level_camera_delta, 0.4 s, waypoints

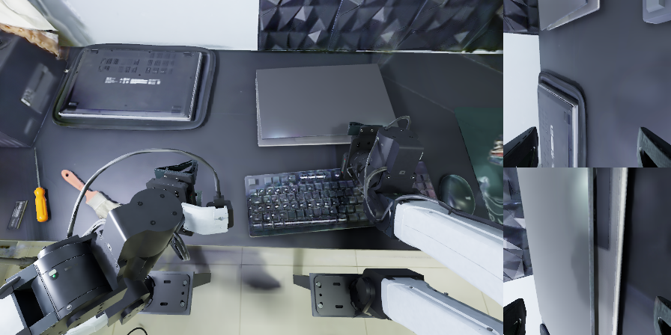R 236 506 278, 4 57 82, 2 82 -57, 84. L -110 429 153, 25 56 79, 0 82 -58, 67. Camera 571, 0 92 39, 100 0 0

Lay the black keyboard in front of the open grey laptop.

R474478520515496504501 L500499500500500501499
